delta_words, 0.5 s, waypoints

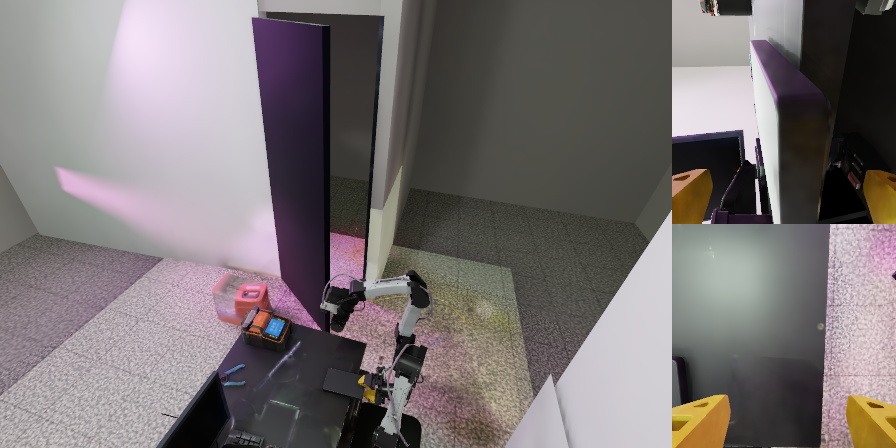R 2 1229 967, -33 94 12, 29 -2 96, 57. L 113 1377 751, -95 22 22, 21 98 -6, 78. Camera 1519, 0 58 81, 100 0 0

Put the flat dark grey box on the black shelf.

R right 6 up 5 tipnear 1 ccw 1 tipleft 1 open 1 L left 5 up 4 near 3 tipleft 1 open 1
